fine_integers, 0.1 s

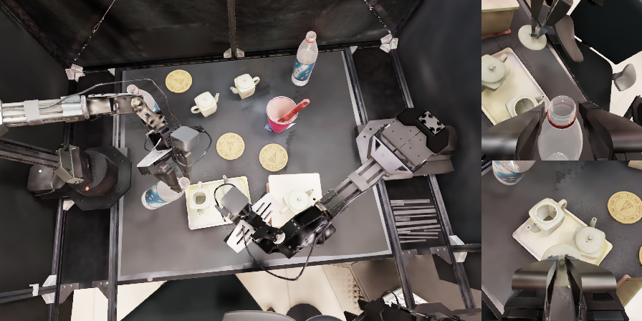R -167 47 171, 46 45 -77, 70 -71 0, 6. L -95 165 225, -70 -28 -66, -68 54 50, 35. Camera -273 28 933, 30 -2 -95, -10 -100 -1
-16690,4650,17051,-25271,-10365,-9211,599,-9534,16501,22498,11948,-19564,-1796,3481

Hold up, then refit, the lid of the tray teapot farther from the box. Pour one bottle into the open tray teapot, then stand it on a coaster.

-16008,5939,16981,-25336,-10404,-9180,0,-5642,15974,22177,11662,-20920,-603,0
